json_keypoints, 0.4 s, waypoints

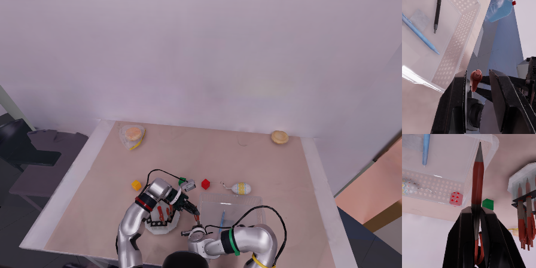R 247 -15 159, 58 1 -81, -20 97 -13, 8. L 294 -1 196, -27 -81 -52, -61 -27 74, 21. Camera -46 -31 991, 68 3 -73, 6 -100 1
{"right": {"points": [177.4, -16.1, 256.5, 249.9, -28.0, 160.6, 244.3, -1.1, 157.1]}, "left": {"points": [326.4, 95.7, 258.6, 281.1, -6.9, 211.3, 306.3, 4.2, 180.9]}}

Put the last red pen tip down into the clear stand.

{"right": {"points": [177.3, -16.1, 256.7, 249.0, -24.2, 160.3, 245.0, -4.8, 157.7]}, "left": {"points": [326.6, 96.3, 258.6, 288.4, -2.9, 202.1, 300.8, 2.7, 187.4]}}
